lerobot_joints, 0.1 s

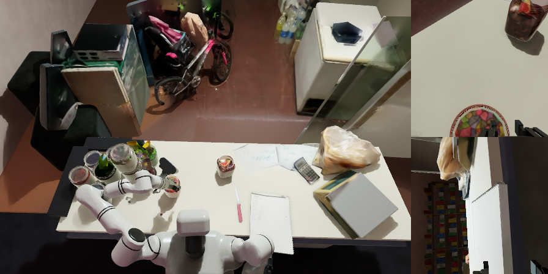R joints -66 128 -53 -43 -54 -106 130, 14 -343 18, 96 -18 -21, -20 4 -98, 62. L joints -51 -62 112 122 100 80 -212, 333 120 128, 32 -28 -90, -67 -75 0, 31. Camera -149 -31 1302, 56 0 -83, 2 -100 1
{"right_j1.pos": -66.3, "right_j2.pos": 127.9, "right_j3.pos": -52.5, "right_j4.pos": -42.6, "right_j5.pos": -54.0, "right_j6.pos": -105.8, "right_j7.pos": 129.8, "right_grip.pos": 99, "left_j1.pos": -51.0, "left_j2.pos": -62.3, "left_j3.pos": 111.5, "left_j4.pos": 121.7, "left_j5.pos": 100.3, "left_j6.pos": 80.4, "left_j7.pos": -212.1, "left_grip.pos": 50}

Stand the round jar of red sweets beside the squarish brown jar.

{"right_j1.pos": -66.3, "right_j2.pos": 127.9, "right_j3.pos": -52.5, "right_j4.pos": -42.6, "right_j5.pos": -54.0, "right_j6.pos": -105.8, "right_j7.pos": 129.8, "right_grip.pos": 100, "left_j1.pos": -49.8, "left_j2.pos": -63.3, "left_j3.pos": 112.5, "left_j4.pos": 123.0, "left_j5.pos": 102.1, "left_j6.pos": 80.0, "left_j7.pos": -212.6, "left_grip.pos": 48}
